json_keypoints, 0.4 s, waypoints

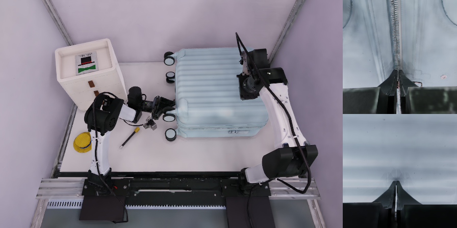R 313 -292 265, 53 -3 -85, 6 -100 7, 0. L 370 6 128, -20 -98 -2, 2 1 -100, 0. Camera -198 -24 971, 52 4 -85, 1 -100 -4
{"right": {"points": [249.3, -288.0, 366.5, 312.2, -281.6, 263.9, 313.3, -301.6, 265.3]}, "left": {"points": [393.8, 123.9, 129.7, 370.4, 6.3, 117.9, 370.0, 6.1, 137.9]}}

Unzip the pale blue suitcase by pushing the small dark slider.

{"right": {"points": [248.8, -284.4, 347.8, 299.4, -272.0, 239.2, 301.1, -292.0, 239.5]}, "left": {"points": [425.5, 128.1, 130.3, 407.3, 9.7, 117.8, 407.1, 9.3, 137.8]}}
